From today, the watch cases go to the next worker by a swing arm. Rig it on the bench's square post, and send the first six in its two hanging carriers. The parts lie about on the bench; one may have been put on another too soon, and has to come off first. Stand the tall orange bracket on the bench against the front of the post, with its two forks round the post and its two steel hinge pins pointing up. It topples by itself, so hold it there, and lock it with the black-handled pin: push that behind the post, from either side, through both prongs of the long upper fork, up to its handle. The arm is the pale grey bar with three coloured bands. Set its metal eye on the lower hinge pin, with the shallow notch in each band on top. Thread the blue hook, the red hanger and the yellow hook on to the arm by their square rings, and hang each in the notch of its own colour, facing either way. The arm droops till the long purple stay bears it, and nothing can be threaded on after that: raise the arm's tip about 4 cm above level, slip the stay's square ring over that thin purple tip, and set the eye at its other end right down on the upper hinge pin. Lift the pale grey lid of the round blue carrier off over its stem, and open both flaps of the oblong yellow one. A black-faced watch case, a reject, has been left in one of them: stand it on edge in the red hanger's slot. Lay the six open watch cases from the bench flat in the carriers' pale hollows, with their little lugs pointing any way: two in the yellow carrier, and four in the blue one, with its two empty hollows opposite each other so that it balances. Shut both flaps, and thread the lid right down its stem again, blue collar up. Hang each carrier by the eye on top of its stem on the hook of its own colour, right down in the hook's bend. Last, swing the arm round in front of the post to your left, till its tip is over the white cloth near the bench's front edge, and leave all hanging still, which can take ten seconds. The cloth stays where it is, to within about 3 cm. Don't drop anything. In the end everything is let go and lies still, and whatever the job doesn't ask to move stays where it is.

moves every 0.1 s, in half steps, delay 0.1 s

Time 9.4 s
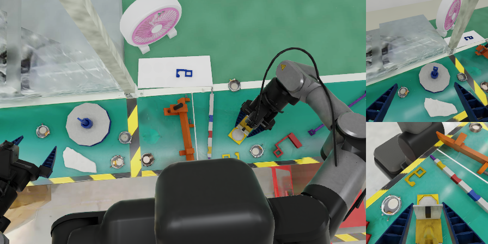C581 R553776288456575450424500565057e598688270 L395729274524556579596500471101e420706173

hold
hold
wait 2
R500500500511500491500
R500502500520500482500
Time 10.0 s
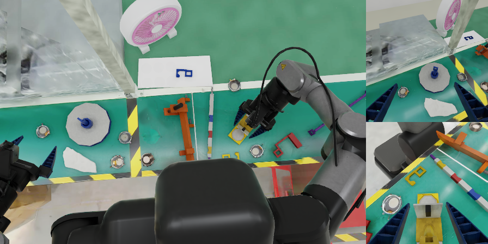C581 R553776288458576451425500566065e599686270 L395729274524556579596500471101e420706173

R501500494525498481500
R501500494525498481500
R501498494523498481500
R501498496523496479500
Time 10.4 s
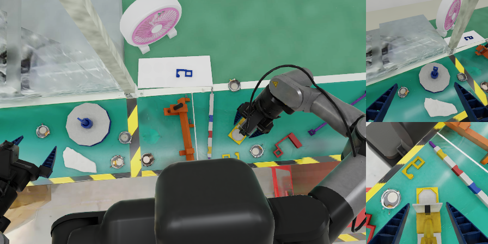C581 R554777289470589466425500567065e607680267 L395729274524556579596500471101e420706173

R498498498513496490500
R496496498
R502500500502500500460
R500500500500500500460
